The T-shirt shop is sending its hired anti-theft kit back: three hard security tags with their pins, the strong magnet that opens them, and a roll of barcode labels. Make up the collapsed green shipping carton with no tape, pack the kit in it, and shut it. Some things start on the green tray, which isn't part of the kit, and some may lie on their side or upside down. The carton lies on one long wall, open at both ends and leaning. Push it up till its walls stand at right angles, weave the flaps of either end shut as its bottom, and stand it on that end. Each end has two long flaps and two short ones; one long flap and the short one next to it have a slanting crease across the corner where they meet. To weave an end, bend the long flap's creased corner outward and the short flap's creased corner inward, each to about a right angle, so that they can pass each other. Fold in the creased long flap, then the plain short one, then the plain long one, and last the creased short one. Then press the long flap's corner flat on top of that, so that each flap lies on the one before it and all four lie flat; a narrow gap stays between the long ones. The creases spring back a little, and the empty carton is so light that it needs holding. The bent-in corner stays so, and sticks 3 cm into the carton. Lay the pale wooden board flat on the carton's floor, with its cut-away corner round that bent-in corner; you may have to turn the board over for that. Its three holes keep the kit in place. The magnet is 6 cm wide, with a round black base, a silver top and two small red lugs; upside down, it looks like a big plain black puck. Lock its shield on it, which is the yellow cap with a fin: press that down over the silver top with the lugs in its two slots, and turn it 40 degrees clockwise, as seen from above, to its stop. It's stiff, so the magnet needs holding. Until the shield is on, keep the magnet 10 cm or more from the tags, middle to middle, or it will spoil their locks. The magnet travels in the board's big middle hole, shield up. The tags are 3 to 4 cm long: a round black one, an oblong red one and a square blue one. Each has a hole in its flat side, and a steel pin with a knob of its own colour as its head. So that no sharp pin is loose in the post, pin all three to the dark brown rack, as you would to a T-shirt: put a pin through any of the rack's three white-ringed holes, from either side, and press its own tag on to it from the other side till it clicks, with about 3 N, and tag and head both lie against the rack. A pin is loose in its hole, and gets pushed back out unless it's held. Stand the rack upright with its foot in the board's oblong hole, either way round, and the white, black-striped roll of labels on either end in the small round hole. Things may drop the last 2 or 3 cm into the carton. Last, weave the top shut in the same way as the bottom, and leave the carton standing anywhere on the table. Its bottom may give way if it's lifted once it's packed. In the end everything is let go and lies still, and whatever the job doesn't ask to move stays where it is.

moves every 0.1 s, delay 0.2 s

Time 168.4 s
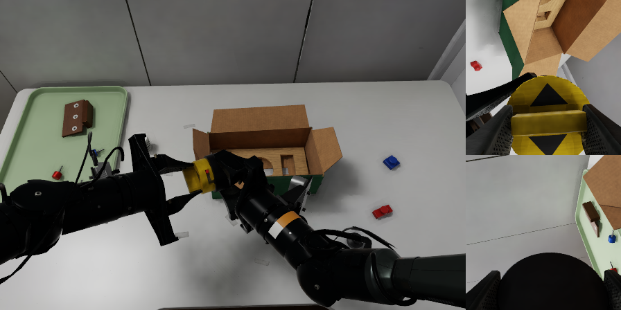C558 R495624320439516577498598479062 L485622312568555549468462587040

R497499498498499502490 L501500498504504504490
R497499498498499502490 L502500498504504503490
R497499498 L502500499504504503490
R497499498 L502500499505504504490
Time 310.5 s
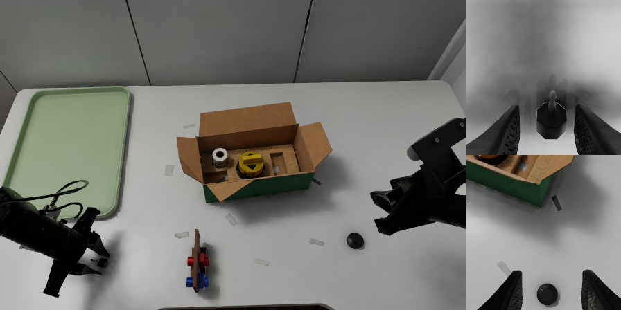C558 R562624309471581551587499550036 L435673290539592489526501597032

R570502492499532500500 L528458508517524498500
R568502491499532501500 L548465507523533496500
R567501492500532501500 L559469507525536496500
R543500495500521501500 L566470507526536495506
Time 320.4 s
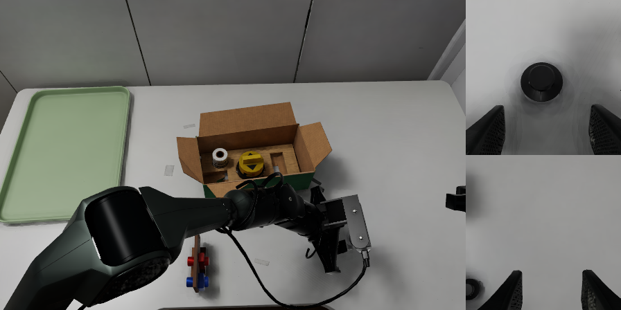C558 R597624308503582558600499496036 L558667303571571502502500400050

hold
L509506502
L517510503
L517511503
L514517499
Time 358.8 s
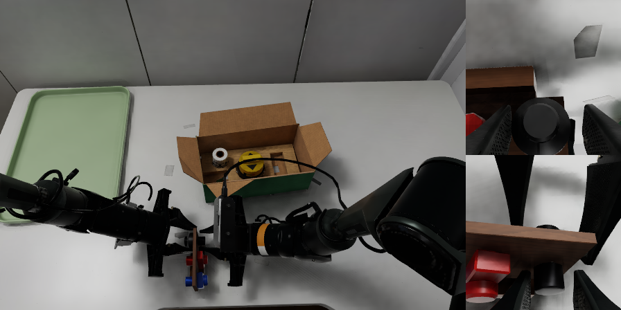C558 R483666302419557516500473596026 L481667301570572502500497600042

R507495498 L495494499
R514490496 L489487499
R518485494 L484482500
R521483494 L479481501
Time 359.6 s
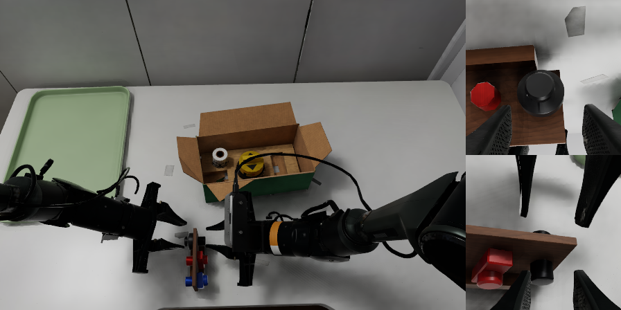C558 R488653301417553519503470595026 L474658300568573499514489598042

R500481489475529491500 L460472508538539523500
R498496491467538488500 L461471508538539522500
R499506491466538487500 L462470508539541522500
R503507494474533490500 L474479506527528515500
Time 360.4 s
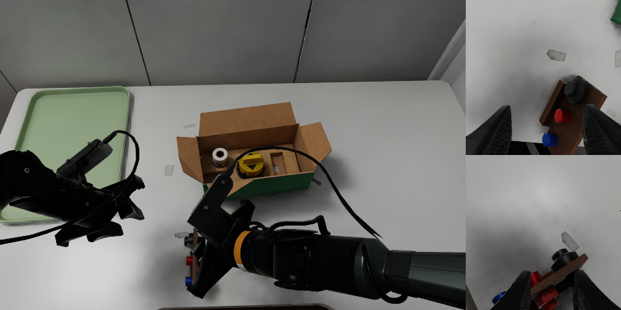C558 R482643294445577532559508580026 L453642302536592515586461533042

R506510491478555486500 L465466511539542521500
R507517491481555484500 L465467510539542521500
R508523491484554482500 L465468508539542521500
R511519493489538485500 L477479505527528515500
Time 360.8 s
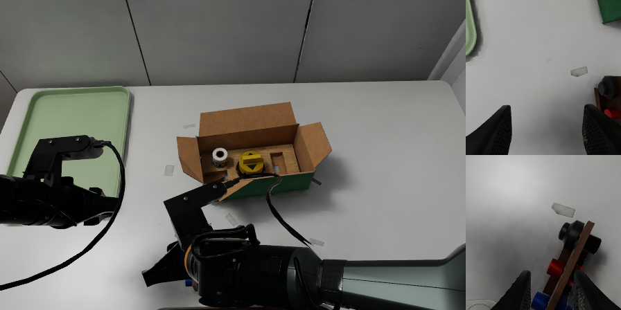C558 R480645291476590535593512534026 L442630304529589537595480475042

R514511495494521490500 L490488504516515508500
R514503498498509494500 L497496503507503502500
R511500500499505496500 L498498502504499500500
R511500500500504496500 L498498502503498499500
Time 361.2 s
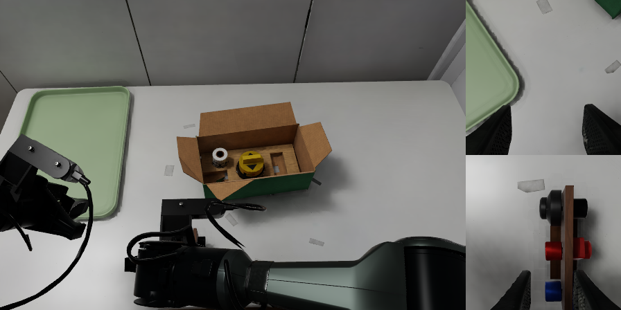C558 R480650289494595532600504505026 L437625305529584547585500448042

R511500500500503496500 L498498503503498499500
R509500500500502497500 L499498503503498499500
R506500501 L499499503
R504500501 L499499503
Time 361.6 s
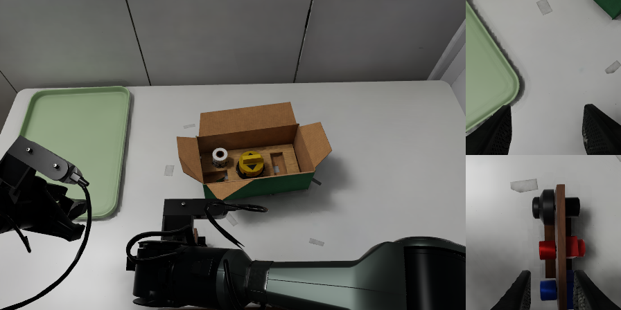C558 R481650289497595532600502502026 L437625305529583548586499449042

R503500500 L499499502
hold
hold
hold
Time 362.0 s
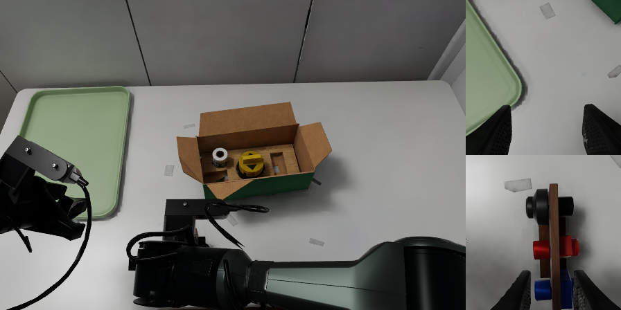C558 R482651289499595532600501502026 L437625305529582550587500450042

hold
hold
hold
hold
hold
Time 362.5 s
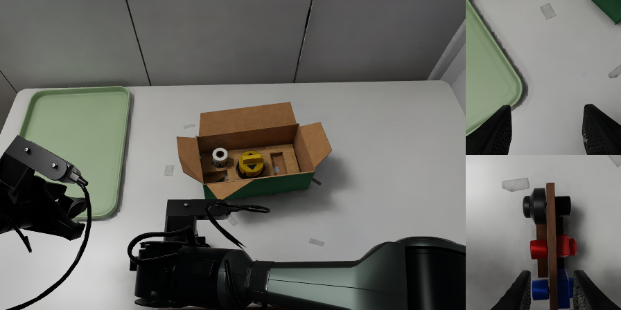C558 R482650289499595532600501502026 L437625306529582550587500450042

hold
R500508504
R500514506500498500500
R500518508
R499518509500497500500
R499518508
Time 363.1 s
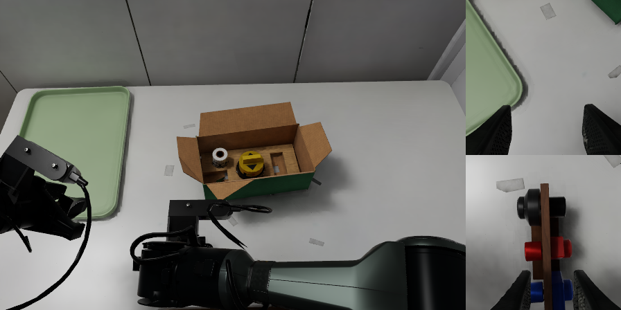C558 R484652290499595532600500502026 L437625306529582550587500450042

R499515506
R498513505500498500491
R498513505500498500491
R498514505500498500494
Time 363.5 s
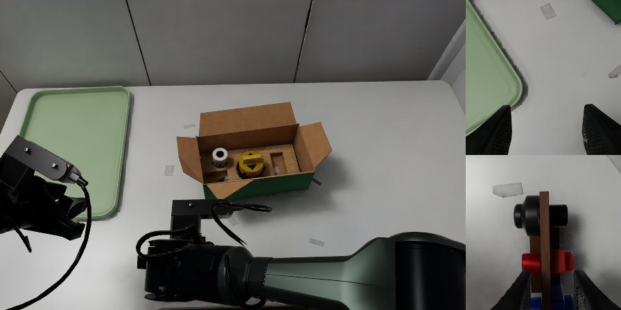C558 R484656291499595532600500503022 L437625306529582550587500450042

R498514505
R498511504500499500483
R499508503500499500483
R499506502500500500495
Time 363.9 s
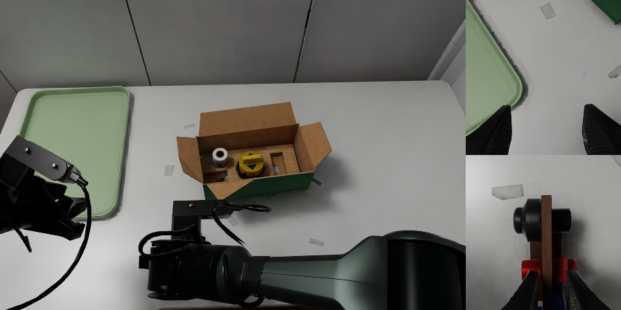C558 R483658292498595532600501504006 L437625306529582550587500450042

R499506502500500500496
R499506502
R499506502
R500506502
R500506502
R500505502
R500505501
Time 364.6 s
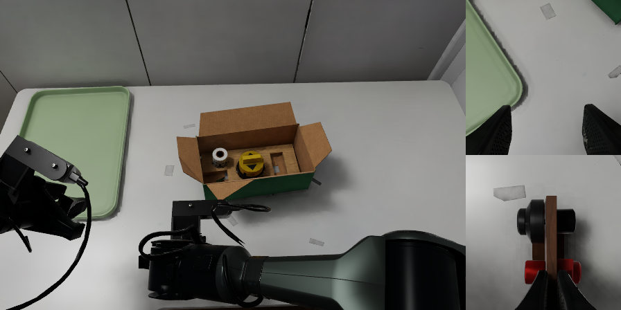C558 R483658292497595532600501504006 L437625306529582550587500450042

R501505501
R501505501
R501505501
R501505501
R501505501
R501505500
R501505500
R501505500
R502490501
R503475502
R509456508500499502495
R513436513501498507495
R515422517503498512495
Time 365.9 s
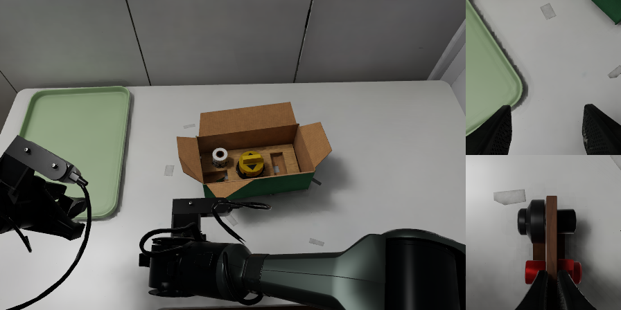C558 R484657294498595532600500505006 L437625306529582550587500450042

R518419519504499514495
R524425522505499512495
R528431524505498510495
R534437530505498507495
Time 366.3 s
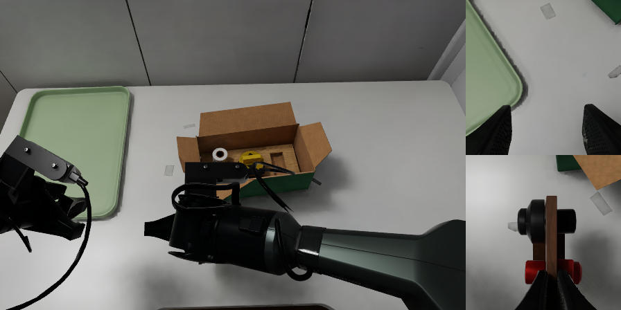C558 R488635302486592536599513506006 L437625306529582550587500450042

R537442534505498506495
R535454533504498503495
R531464531503498501495
R527472528503497499495
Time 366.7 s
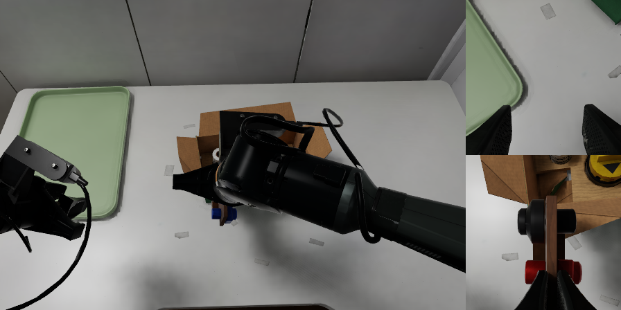C558 R500622315483590539598516507006 L437625306529582550587500450042

R518477517502498500495
R518479517501498500495
R521481521501498500495
R525482527501497499495
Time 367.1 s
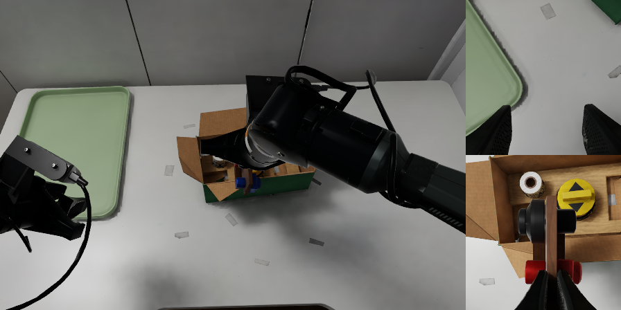C558 R508619324486590540599512508006 L437625306529582550587500450042

R518484519
R516489518500497498495
R518494520498497497495
R521497525497497496495
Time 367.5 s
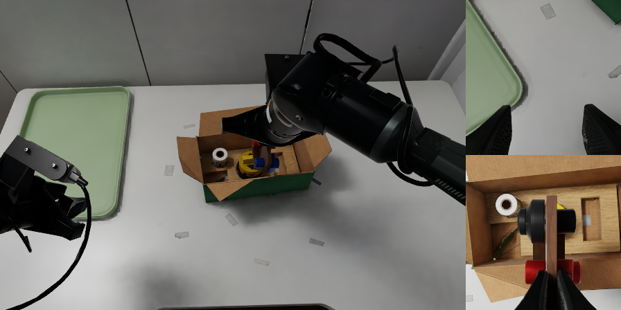C558 R516618333489591540599509509006 L437625306529582550587500450042

R516494518498497498495
R516495517498497498495
R516496518498496499495
R516497520498496499495
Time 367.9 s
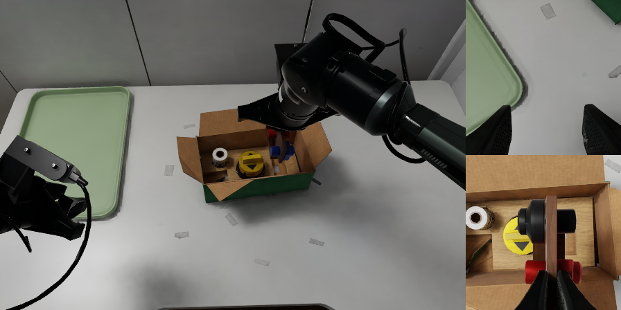C558 R523622342494593536599503510006 L437625306529582550587500450042

R515496518499497499495
R506498510
R499499503500498501495
R495500499
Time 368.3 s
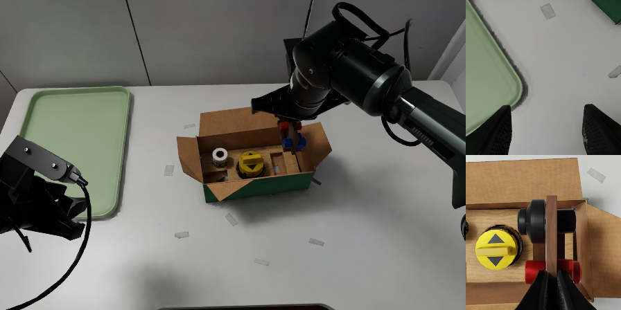C558 R529626348497595532599499512006 L437625306529582550587500450042

R493499498501498502495
R493498498501498503495
R493496499501499503495
R493495499502499503495
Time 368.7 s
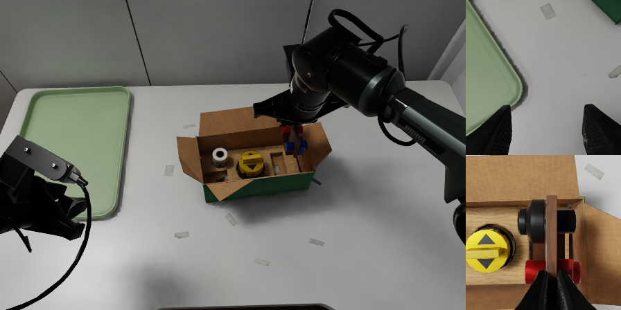C558 R529630348498595530599498512006 L437625306529582550587500450042

R494496499502499503495
R494495499502499503495
R494492500502499503495
R494489500502500503495
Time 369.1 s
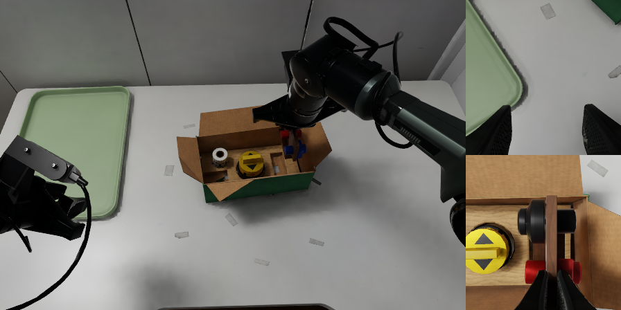C558 R529633348498595530599498513006 L437625306529582550587500450042

R494487500502500503495
R494486500502500503495
R494486500502500503495
R494485500502500503495
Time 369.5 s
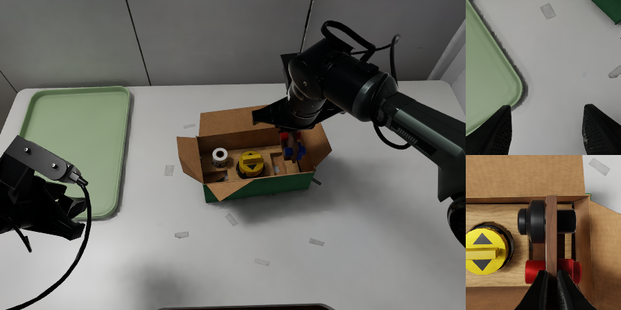C558 R529634348498596529599498513006 L437625306529582550587500450042

R495486499502500503495
R497489498
R499492498
R499495499
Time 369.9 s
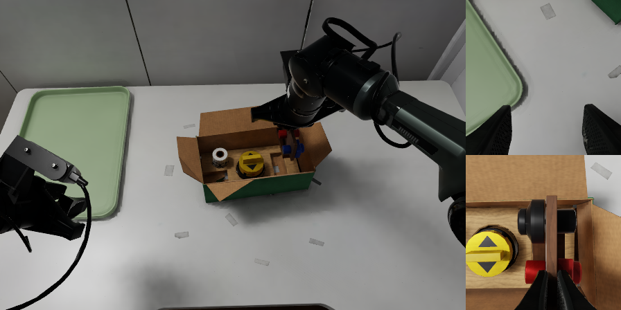C558 R528632349496595531599500513006 L437625306529582550587500450042

R499498499
hold
hold
hold
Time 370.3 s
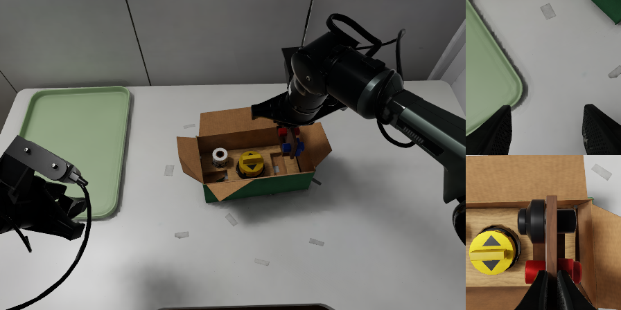C558 R528631348496595531599500513006 L437625306529582550587500450042

R499513498502499500495
R498525496503499500495
R498535498503500500495
R499536502
R500531505
R500523505
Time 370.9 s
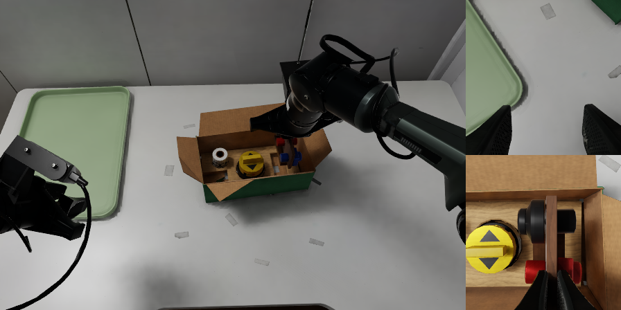C558 R528639346495594532599501513006 L437625306529582550587500450042

R501521504
R501520503
R501520503
R501520502
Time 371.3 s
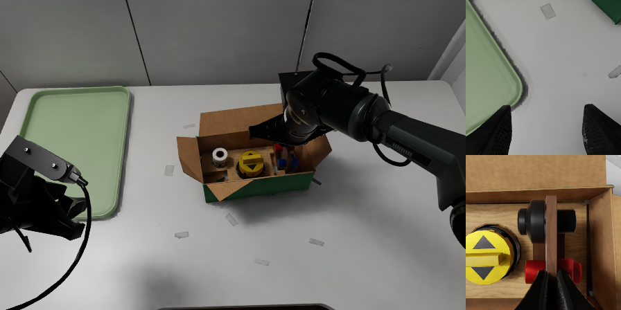C558 R527644347495594534599501512006 L437625306529582550587500450042

R501518502
R501517502
R501516502
R501516502
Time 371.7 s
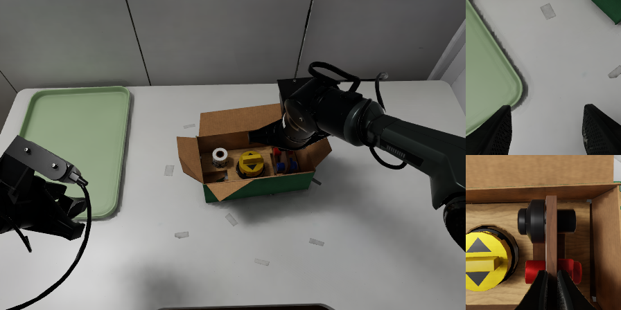C558 R527648347495594534599501512006 L437625306529582550587500450042

R502514501
R502511501
R502509501
R502508501
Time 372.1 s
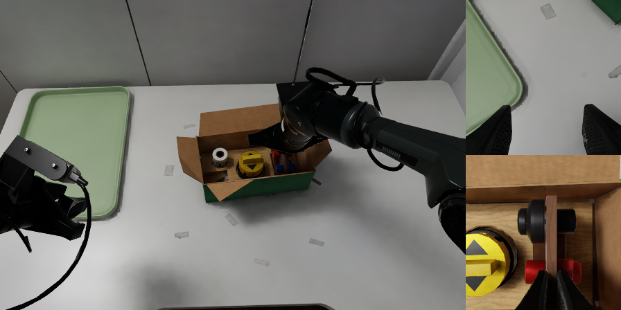C558 R527650347495594534599501512006 L437625306529582550587500450042

R502508501
R502507501
R501504501
hold
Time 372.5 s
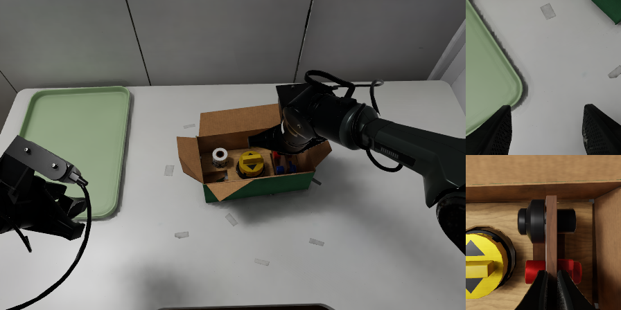C558 R527651347495594534599500513006 L437625306529582550587500450042

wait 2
R500502500
R501504500
R501505500
R500506500
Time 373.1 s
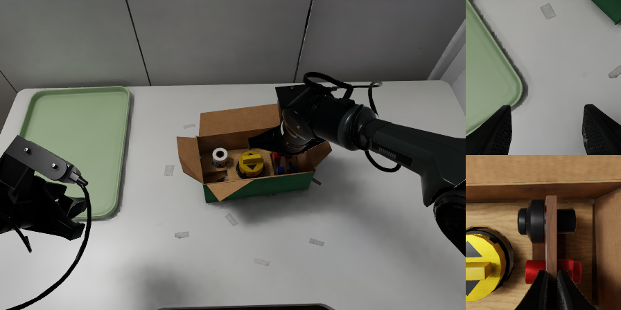C558 R527652347495594534599500513006 L437625306529582550587500450042

R500506500
R500507500
R500508500
R500509500
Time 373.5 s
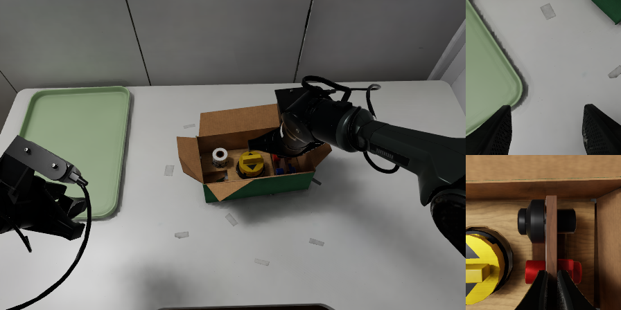C558 R527654347495594534599500513006 L437625306529582550587500450042

R500507500
R500504500
hold
hold
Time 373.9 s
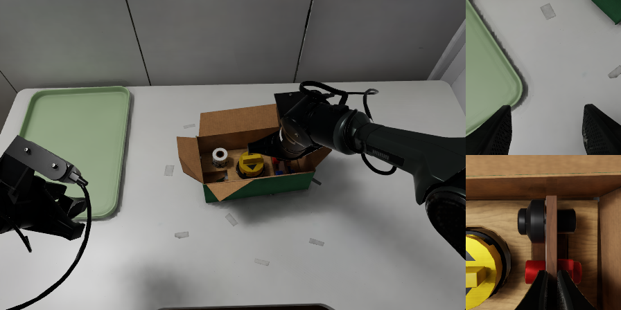C558 R527657347495594534599500513006 L437625306529582550587500450042

hold
R501501500500500500514
R501500500500500500514
R501500500500500500511
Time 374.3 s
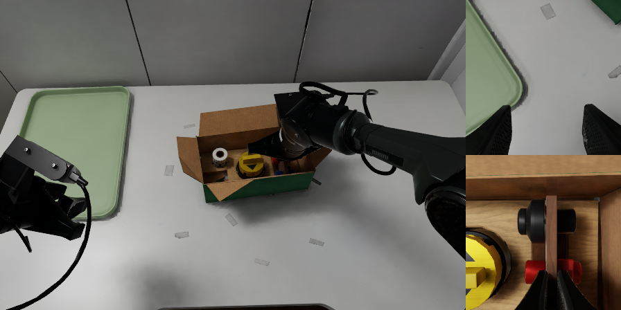C558 R527657347495594534599500513008 L437625306529582550587500450042

hold
R502488499
R502476499
R500471498
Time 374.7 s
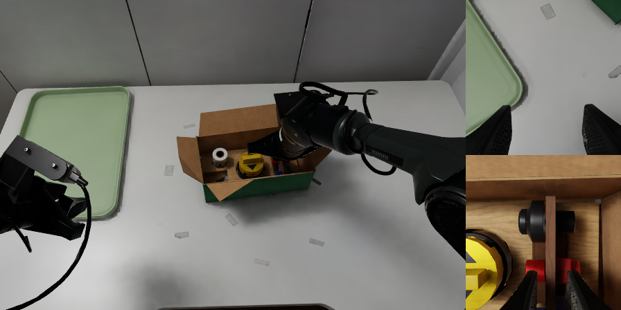C558 R527656348495594534599500513018 L437625306529582550587500450042

R498471497
R480473489502495501500
R463473482505490503500
R447475476508486504492
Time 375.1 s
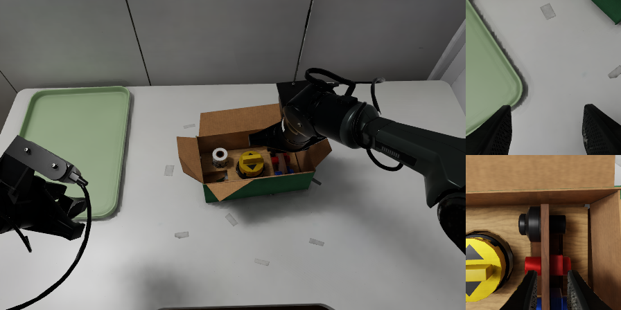C558 R527648348496593536599500513018 L437625306529582550587500450042

R441479474510485504492
R440484474511485504493
R440486474511485504500
R440486474511485505500
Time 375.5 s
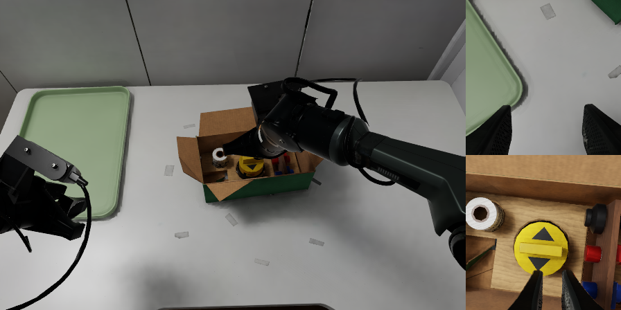C558 R509641340485589543595502530009 L437625306529582550587500450042

R440486474511485505500
R440481475511485505493
R440476475511485504493
R447508480509487504500
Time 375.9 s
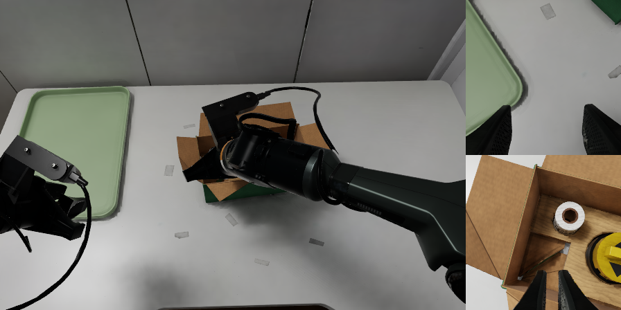C558 R490637330473582550589502546000 L437625306529582550587500450042

R456544484508489503500
R470551494504494502500
R483542502
R490522507
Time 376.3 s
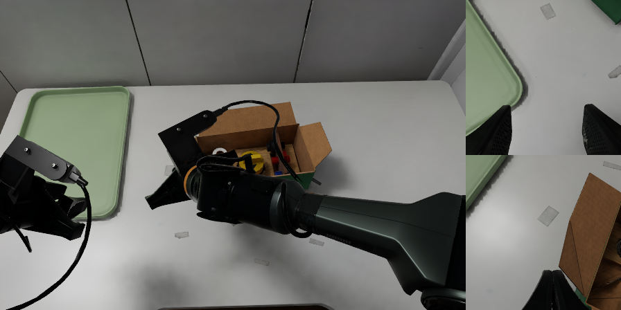C558 R475644325463576553582500557000 L437625306529582550587500450042

R493512509
R495506508
R496502505
R501497504
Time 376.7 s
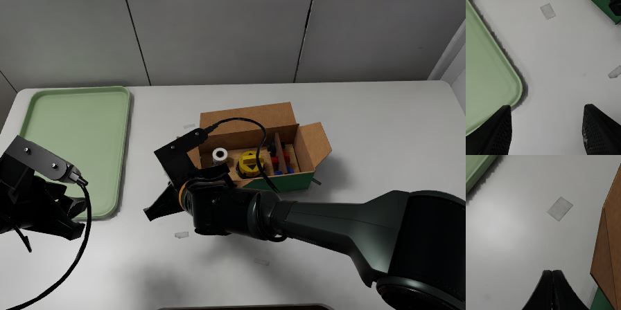C558 R472650326462576553581500558000 L437625306529582550587500450042

R505493505
R511487506
R516482506
R519482508
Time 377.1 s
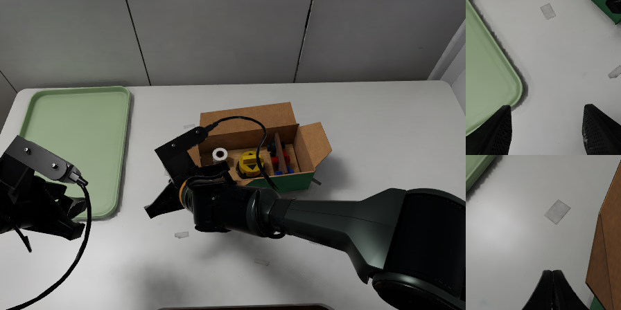C558 R473649328462576553581500558000 L437625306529582550587500450042

R521485510
R521493515
R520499518
R513502515
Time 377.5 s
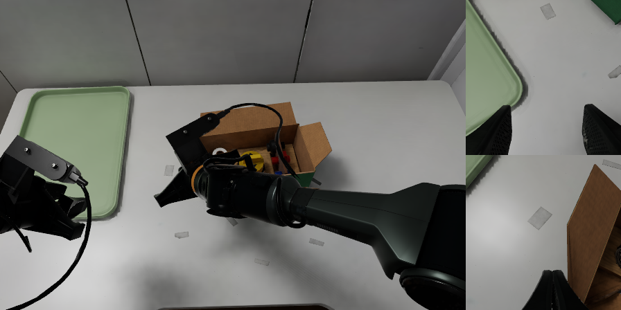C558 R479644331462576553581500558000 L437625306529582550587500450042

R509503511
R505503506
R504503503
R504495495
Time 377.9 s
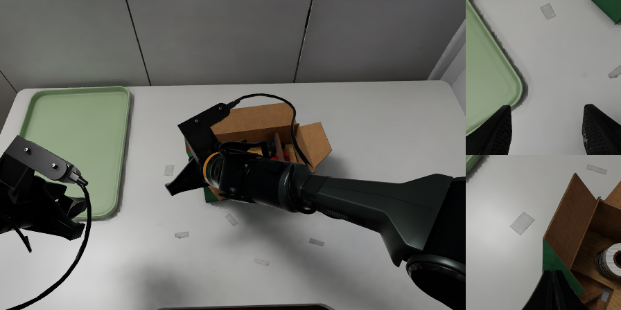C558 R482644335461575553581501558000 L437625306529582550587500450042

R505488488
R505489489
R504493492
R502499495
